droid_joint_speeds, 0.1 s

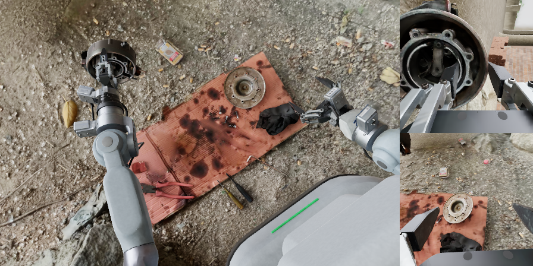R joints -114 74 29 123 11 -13 3, 308 -220 255, 82 10 -56, 12 -99 1, 101. L joints 38 -61 7 -64 -126 9 -4, 703 168 256, 84 -39 -37, 34 -16 93, 40. Camera 281 149 1283, 9 -7 -99, -58 -81 0

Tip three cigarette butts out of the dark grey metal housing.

[0.00, 0.00, 0.00, 0.00, 0.00, 0.00, 0.00, 0.00, 0.01, 0.11, 0.08, -0.03, -0.01, 0.25, -0.04, 1.00]
